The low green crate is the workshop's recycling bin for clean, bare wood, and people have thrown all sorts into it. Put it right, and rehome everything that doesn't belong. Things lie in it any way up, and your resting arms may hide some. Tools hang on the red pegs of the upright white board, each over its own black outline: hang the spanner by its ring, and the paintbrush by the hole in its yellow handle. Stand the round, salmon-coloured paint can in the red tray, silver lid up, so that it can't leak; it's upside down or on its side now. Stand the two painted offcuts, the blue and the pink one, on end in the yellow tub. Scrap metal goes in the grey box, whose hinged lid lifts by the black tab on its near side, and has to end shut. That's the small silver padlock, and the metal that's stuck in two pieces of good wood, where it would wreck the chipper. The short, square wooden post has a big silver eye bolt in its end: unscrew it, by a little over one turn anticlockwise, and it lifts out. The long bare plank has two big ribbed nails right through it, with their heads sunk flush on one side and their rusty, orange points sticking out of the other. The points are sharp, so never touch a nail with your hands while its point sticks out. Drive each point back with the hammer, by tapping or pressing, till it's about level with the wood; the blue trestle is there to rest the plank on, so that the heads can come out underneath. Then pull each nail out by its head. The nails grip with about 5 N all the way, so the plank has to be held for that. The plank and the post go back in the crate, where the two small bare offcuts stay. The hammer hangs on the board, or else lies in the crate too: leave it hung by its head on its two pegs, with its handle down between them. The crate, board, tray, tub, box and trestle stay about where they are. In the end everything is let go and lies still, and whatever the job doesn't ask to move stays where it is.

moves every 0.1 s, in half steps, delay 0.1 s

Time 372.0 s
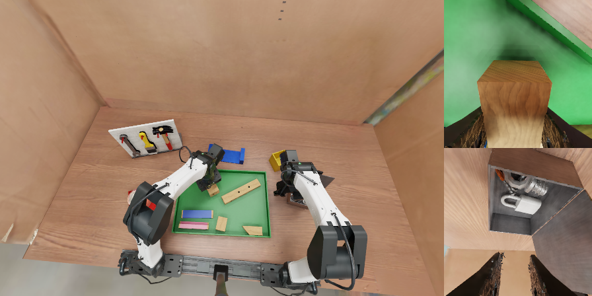C561 R587692301561579496502503600024 L486711316504600500588497548047

R497488506506500499500 L486514500497502510490
R497488506 L486514500499502510490
R495488507 L486514500499502510490
R497488506 L486514500499502510490
R497488506 L486514500499502510490
R497488506 L486512500499502510490
R497488506 L486514500499502510490
R497488506 L484514500499502510490
R497488506 L484514500499502510490
R497488506 L484514500499502510490
R498490504 L486512500499502510490
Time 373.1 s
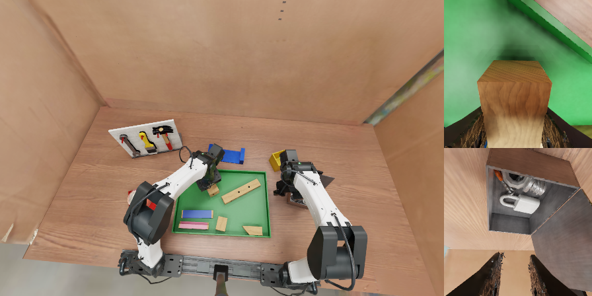C561 R587692302561579497502502600024 L486711316504600500588497548047

R500496500 L486512500499502510490
R500498498 L486512500499502508490
L486512500499502508490
L488512499499502508490
L490510499499502508490
L490510499499502508490
L488510501499502508490
L488510501499502508490
L488510501499502508490
L490510501499502508490
L488510501499502508490
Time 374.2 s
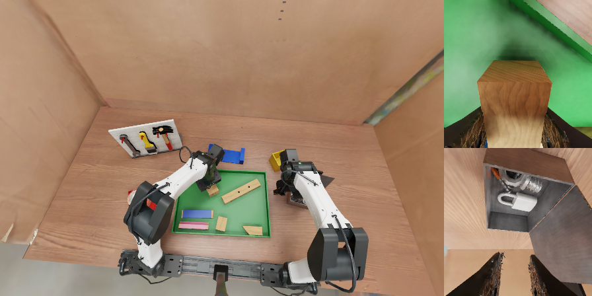C561 R587691302561579498502501600024 L485711316503600500588498548047

L490506501499502506490
L492504501
L494504501
L494502501500502504518
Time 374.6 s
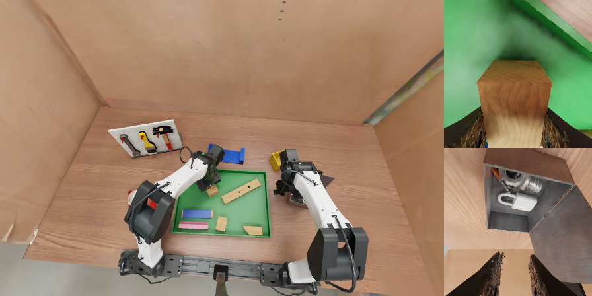C561 R587691302561579498502501600024 L485712316502600499588499548047

L494502501500502504518
L494502501500502504516
L494504501
L494502501
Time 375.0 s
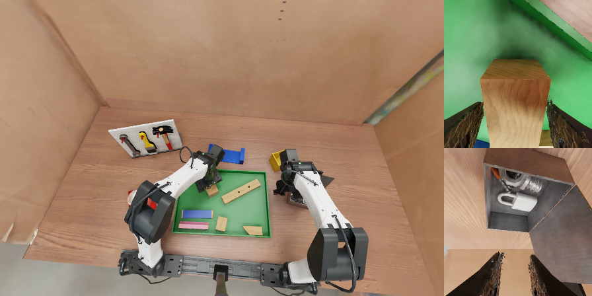C561 R587691302561579498502501600024 L485712316502600499588499548064

L494502499
R505486509497504510500 L492478499
R508468519496510523500 L489454495
R513442541504514534509 L494428501
R517436548507516544509 L504404514510502497500
